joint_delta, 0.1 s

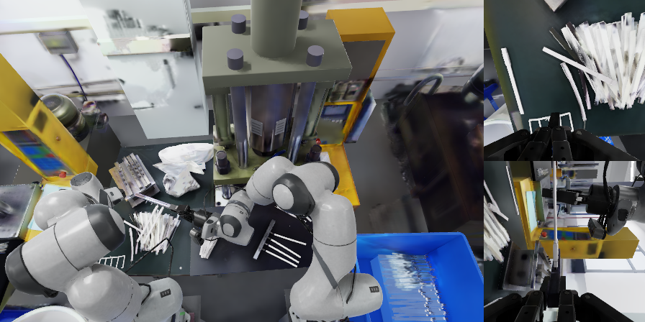R joints 3 43 38 -132 150 114 74, 405 255 187, 43 90 -3, 2 2 100, 16. L joints 20 4 10 -148 10 146 31, 351 512 146, -13 5 -99, -17 -98 -3, 0. Camera -101 -28 1327, 53 -1 -85, -6 -100 -2

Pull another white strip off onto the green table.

R505493502494503497500484 L502514502511499504502500
